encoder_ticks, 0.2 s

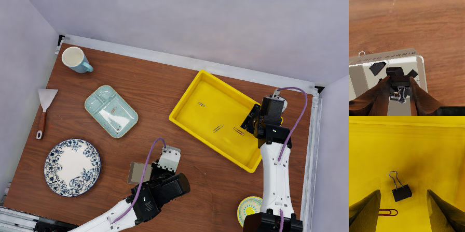R joints 1 141 125 -49 9 17, 549 -313 34, 41 -15 -90, -31 -95 2, 48. L joints -53 114 86 -40 -22 -43, 302 -16 56, 51 -4 -86, -8 -100 -1, 19. Camera 347 -47 882, 20 5 -98, 21 -98 0
2059,3648,3470,1490,2149,2240,48,1450,3349,3028,1597,1793,1562,19

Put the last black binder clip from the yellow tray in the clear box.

2057,3654,3451,1496,2135,2243,48,1459,3350,3021,1606,1785,1555,1
